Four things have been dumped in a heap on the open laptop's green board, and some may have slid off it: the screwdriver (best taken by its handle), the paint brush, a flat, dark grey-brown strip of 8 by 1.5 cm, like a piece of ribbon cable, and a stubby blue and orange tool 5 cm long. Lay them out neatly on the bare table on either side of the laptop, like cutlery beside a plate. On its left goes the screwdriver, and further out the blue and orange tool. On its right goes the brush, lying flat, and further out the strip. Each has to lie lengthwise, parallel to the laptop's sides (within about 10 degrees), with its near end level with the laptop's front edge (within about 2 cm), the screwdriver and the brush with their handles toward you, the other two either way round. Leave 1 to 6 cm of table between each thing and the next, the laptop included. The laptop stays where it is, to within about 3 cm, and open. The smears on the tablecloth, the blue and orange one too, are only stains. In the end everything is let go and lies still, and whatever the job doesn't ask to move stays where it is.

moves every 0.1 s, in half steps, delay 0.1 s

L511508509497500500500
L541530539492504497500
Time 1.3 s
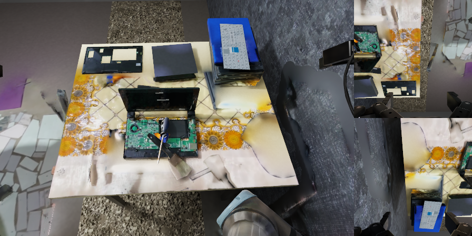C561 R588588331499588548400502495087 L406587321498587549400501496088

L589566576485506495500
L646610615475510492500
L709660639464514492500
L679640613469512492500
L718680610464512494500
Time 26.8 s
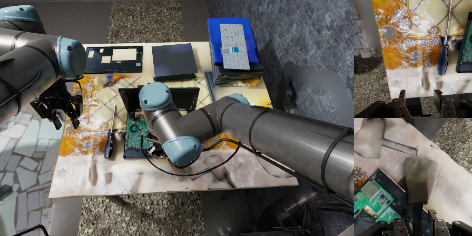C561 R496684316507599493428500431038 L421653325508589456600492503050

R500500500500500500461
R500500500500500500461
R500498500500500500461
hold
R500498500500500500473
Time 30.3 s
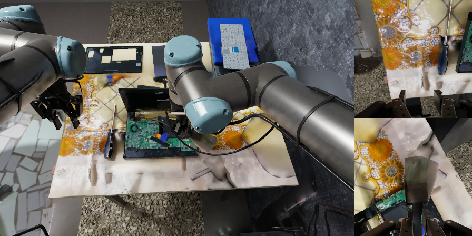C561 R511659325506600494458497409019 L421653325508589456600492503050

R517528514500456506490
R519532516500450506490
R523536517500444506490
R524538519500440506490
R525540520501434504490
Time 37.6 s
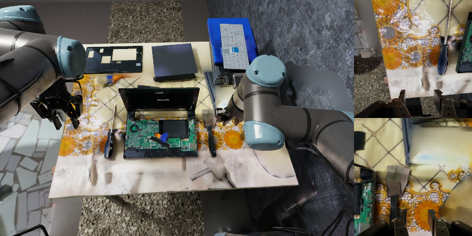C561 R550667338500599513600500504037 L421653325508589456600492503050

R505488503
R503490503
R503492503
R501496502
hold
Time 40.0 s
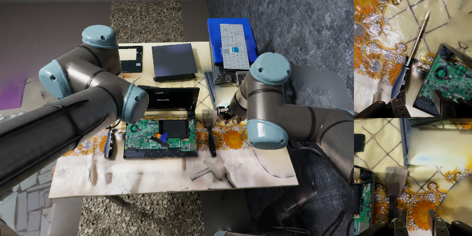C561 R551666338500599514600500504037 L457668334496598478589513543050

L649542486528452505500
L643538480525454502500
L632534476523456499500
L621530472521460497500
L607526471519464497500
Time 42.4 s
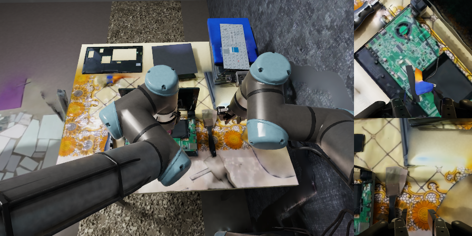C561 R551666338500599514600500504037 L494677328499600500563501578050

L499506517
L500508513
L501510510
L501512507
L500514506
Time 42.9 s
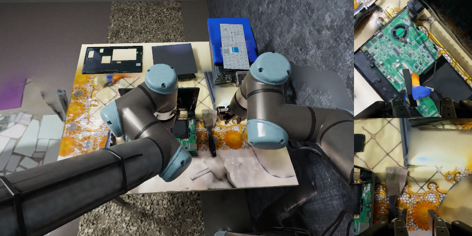C561 R551666338500599514600500504037 L494679330499600500563501578050

L500514506
L500514503
L500512503
L500512503
L500510503
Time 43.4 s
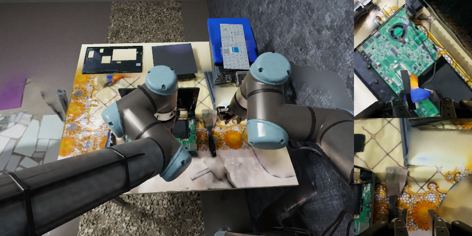C561 R551666338500599514600500504037 L494681330499600500563500578050

L500510503
L498508501
L498508501
L498508501
L498508501
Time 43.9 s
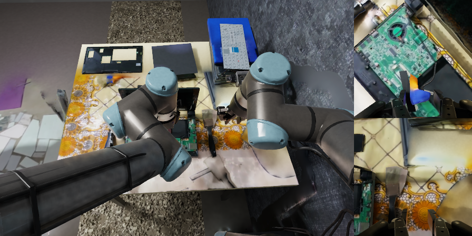C561 R551666338500599514600500504037 L494682331499600500563500578050

L498508501
L500508503
L500508503
L500508503
L498506501
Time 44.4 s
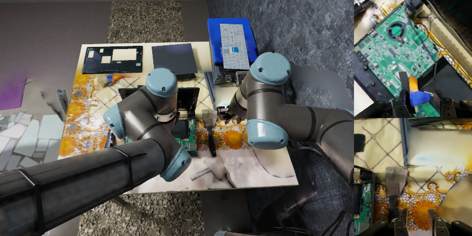C561 R551666338500599514600500504037 L494683331499600500563500578050

L498504501
hold
hold
hold
L500500500500500500460
L500500500500500500460
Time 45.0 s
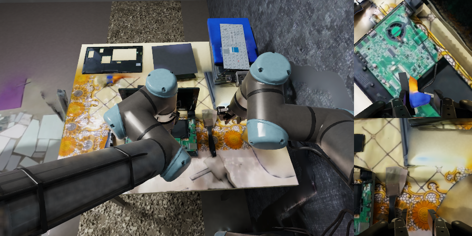C561 R551666338500599514600500504037 L494684331499600500563500578050

L500500500500500500460
hold
L500500500500500500462
L500500500500500500464
L500488500500500500464
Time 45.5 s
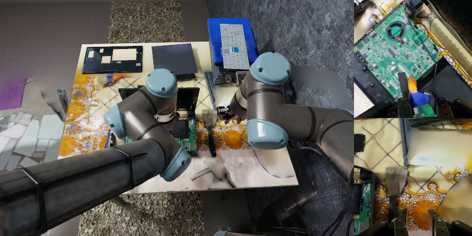C561 R551666338500599514600500504037 L494684331499600500563500578037

L500478500500500500464
L496456498500502500490
L492436499502506499490
L471414493502518499490
L448400489500528497490
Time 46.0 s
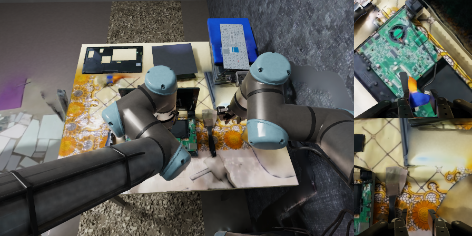C561 R551666338500599514600500504037 L493680331499600500564501577037

L428388483500540500490
L412382480500548500490
L416394479500546500490
L423406481500542500490
L446434486500530500490
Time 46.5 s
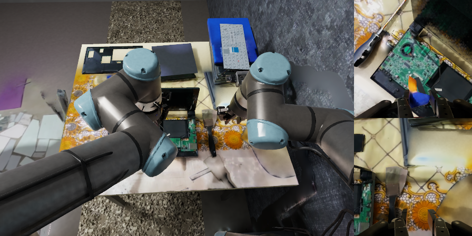C561 R551666338500599514600500504037 L483665329499600500578501563037

L467456492502518499490
L483474496502510499490
L492486499
L497492500
L497496500
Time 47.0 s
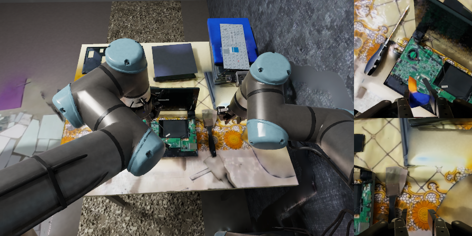C561 R551666338500599514600500504037 L477658327500600500584500555037

hold
hold
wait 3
L494504500500502500490
L474514501500508500490
L446528502500516500490
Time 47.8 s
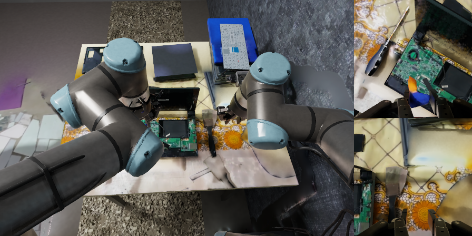C561 R551666338500599514600500504037 L477658327500600500584500554037

L411544500500526500490
L379560494500536500490
L351574486500546500490
L332582473500552500490
L323588462500556500490
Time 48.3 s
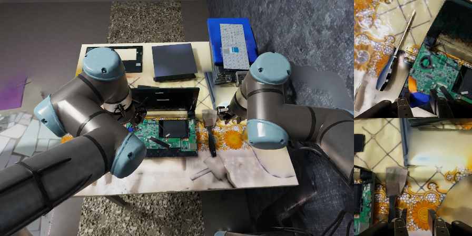C561 R551666338500599514600500504037 L463665327500600500591500542036

L324586451500556500490
L333582443500554500490
L351574440500548500490
L375562444500542500490
L408546455500530500490
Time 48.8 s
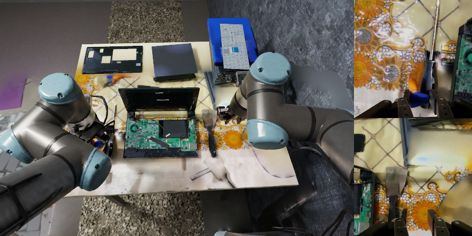C561 R551666338500599514600500504037 L437678320500600500599500515036

L441530469500520500490
L466516482500512500490
L484508490500506500490
L492504497
hold
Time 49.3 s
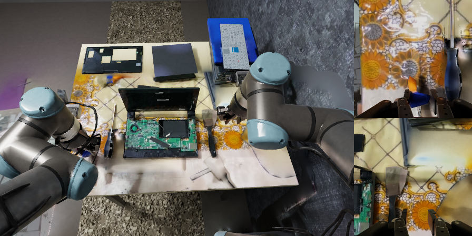C561 R551666338500599514600500504037 L428682315500600500600500504036

hold
L500504500
L500508500
L500512500
L500514500
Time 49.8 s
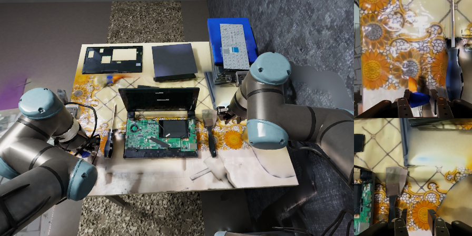C561 R551666338500599514600500504037 L428683315500600500600500504036

L500516500
L500514500
L500514500
L502512499
L502512499
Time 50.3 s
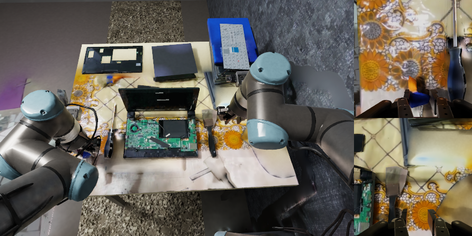C561 R551666338500599514600500504037 L428685315500600500600500504036

L502510499
L503510500
L501510502
L501510502
L501510502
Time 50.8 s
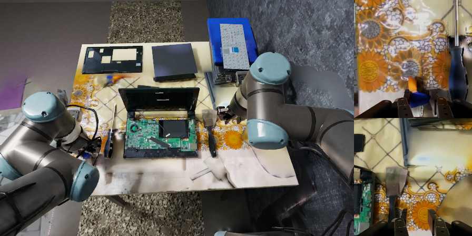C561 R551666338500599514600500504037 L428686315500600500600500504036

L500508500
L502508499
L502508499
L502508499
L502508499
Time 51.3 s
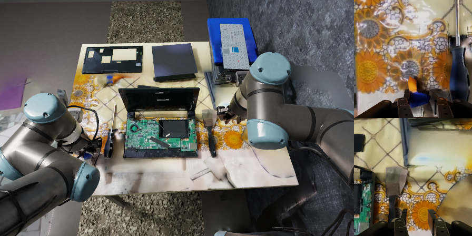C561 R551666338500599514600500504037 L428687315500600500600500504036

L500506500
L501504502
hold
hold
L501500502500500500518
